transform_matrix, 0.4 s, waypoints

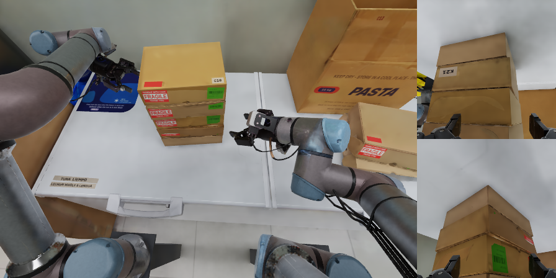R 433 -57 215, 46 66 -59, -82 57 0, 87. L 627 356 212, -20 -89 -40, 98 -22 0, 87. Camera 63 12 769, 49 5 -87, 6 -100 -2
right matrix: -0.336 -0.820 0.463 0.433 -0.481 0.572 0.664 -0.057 -0.810 0.001 -0.587 0.215; gripper: 0.087
left matrix: 0.084 0.976 -0.201 0.627 0.394 -0.218 -0.893 0.356 -0.915 -0.004 -0.403 0.212; gripper: 0.087

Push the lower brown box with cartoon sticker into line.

right matrix: -0.337 -0.821 0.461 0.430 -0.480 0.571 0.666 -0.062 -0.810 0.003 -0.586 0.227; gripper: 0.088
left matrix: 0.072 0.982 -0.176 0.623 0.397 -0.190 -0.898 0.365 -0.915 -0.005 -0.403 0.224; gripper: 0.088
